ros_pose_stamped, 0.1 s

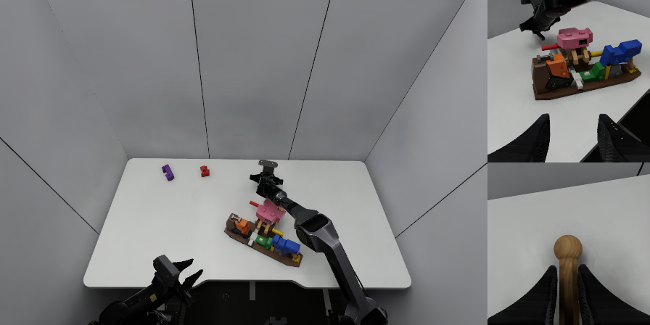R 587 -68 39, 74 -12 -67, -17 -99 -1, 13. L 123 184 216, 65 -62 -44, -69 -73 1, 34. Camera -101 59 970, 63 -2 -77, 0 -100 2
right_pose: {position: {x: 0.5865, y: -0.0684, z: 0.0386}, orientation: {x: 0.909, y: -0.081, z: 0.408, w: 0.030}}
right_gripper: {position: 0.0130}
left_pose: {position: {x: 0.1231, y: 0.1837, z: 0.2159}, orientation: {x: 0.790, y: -0.312, z: 0.489, w: 0.200}}
left_gripper: {position: 0.0344}

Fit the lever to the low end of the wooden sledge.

right_pose: {position: {x: 0.5868, y: -0.0695, z: 0.0431}, orientation: {x: 0.908, y: -0.085, z: 0.410, w: 0.034}}
right_gripper: {position: 0.0000}
left_pose: {position: {x: 0.1233, y: 0.1840, z: 0.2160}, orientation: {x: 0.790, y: -0.312, z: 0.489, w: 0.200}}
left_gripper: {position: 0.0345}
